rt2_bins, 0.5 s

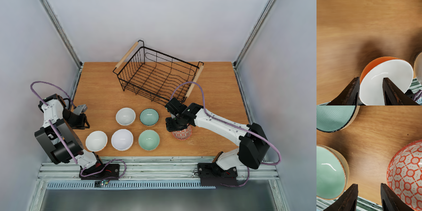R 193 -62 118, 12 31 -94, 22 -94 -27, 27. L 206 387 108, 1 -31 -95, -1 -95 31, 28. Camera -162 6 962, 50 -1 -86, -1 -100 0

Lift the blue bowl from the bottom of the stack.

0 129 72 124 131 143 110 178 128 128 128 128 128 128 178
